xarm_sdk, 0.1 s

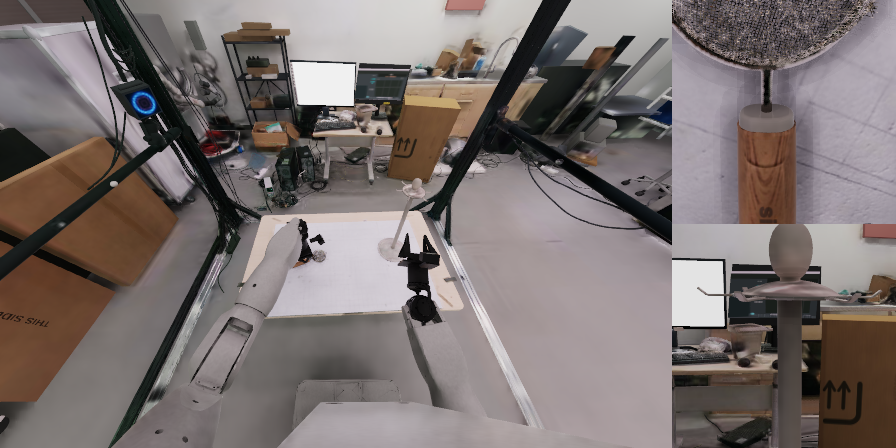R 521 -202 338, 95 -13 29, -13 -99 0, 51. L 622 208 56, -1 1 -100, -91 -41 1, 51. Base. Camera 161 57 825, 65 0 -76, 0 -100 0
right.set_servo_cartesian([521.1, -201.7, 338.2, 0.0, -73.3, 172.3])
right.set_gripper_position(485)
left.set_servo_cartesian([622.1, 207.9, 56.1, 179.6, 0.6, -65.8])
left.set_gripper_position(484)
base.move(0.0, 0.0, 0.0)

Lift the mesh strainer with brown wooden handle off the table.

right.set_servo_cartesian([521.1, -201.8, 338.1, 0.0, -73.3, 172.3])
right.set_gripper_position(496)
left.set_servo_cartesian([623.5, 208.8, 40.8, 179.6, 1.1, -66.1])
left.set_gripper_position(490)
base.move(-0.1, 0.0, 0.0)
